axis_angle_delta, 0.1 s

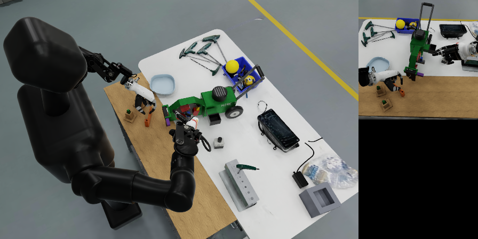R 398 -31 261, 8 99 -14, 70 -16 -70, 65, tips -41 113 188, -39 193 200, -47 126 145, -65 132 133, -87 137 128. L 302 125 107, -30 -72 -63, 95 -26 -16, 19, tips 36 111 196, 39 166 208, 41 119 149, 61 124 139, 84 127 136. Camera 92 -569 1270, 24 44 -86, 87 -49 0

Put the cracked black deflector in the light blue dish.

right position: 0.0 0.0 0.0; rotation: 0.33 -0.36 -0.87 0.1; gripper: 7.1; thumb: 0.0 0.1 0.0; index: 0.0 0.0 0.0
left position: -0.4 -0.8 0.6; rotation: -0.45 0.62 0.64 9.4; gripper: 2.7; thumb: 0.0 0.0 0.0
